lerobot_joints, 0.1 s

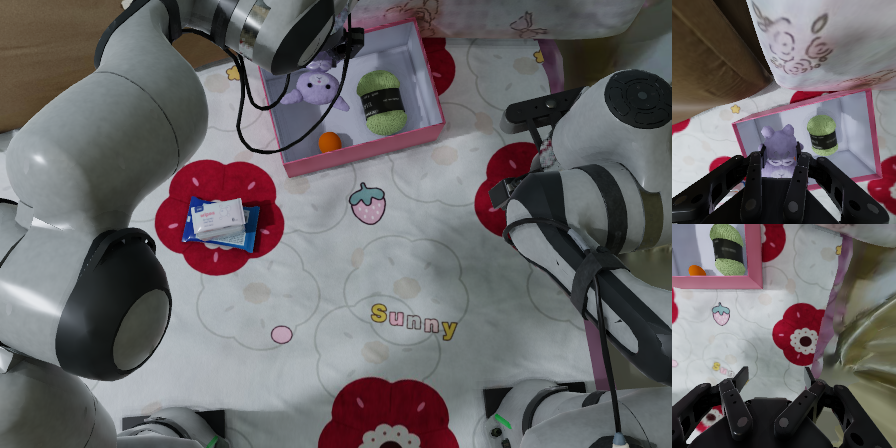R joints 9 -31 -6 -161 -4 129 -4, 343 -285 199, 0 0 -100, 18 -98 0, 89. L joints -1 25 -28 -102 18 127 -33, 603 17 175, 9 -1 -100, -8 -100 0, 45. Camera 113 26 1111, 22 -2 -97, -7 -100 0
{"right_j1.pos": 9.1, "right_j2.pos": -30.9, "right_j3.pos": -6.2, "right_j4.pos": -160.6, "right_j5.pos": -3.9, "right_j6.pos": 129.1, "right_j7.pos": -4.1, "right_grip.pos": 99, "left_j1.pos": -1.1, "left_j2.pos": 25.4, "left_j3.pos": -28.3, "left_j4.pos": -101.8, "left_j5.pos": 17.6, "left_j6.pos": 127.3, "left_j7.pos": -32.6, "left_grip.pos": 50}

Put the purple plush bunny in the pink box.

{"right_j1.pos": 9.1, "right_j2.pos": -30.9, "right_j3.pos": -6.2, "right_j4.pos": -160.6, "right_j5.pos": -3.9, "right_j6.pos": 129.1, "right_j7.pos": -4.1, "right_grip.pos": 100, "left_j1.pos": -1.2, "left_j2.pos": 26.2, "left_j3.pos": -27.9, "left_j4.pos": -102.9, "left_j5.pos": 18.2, "left_j6.pos": 129.6, "left_j7.pos": -33.5, "left_grip.pos": 11}
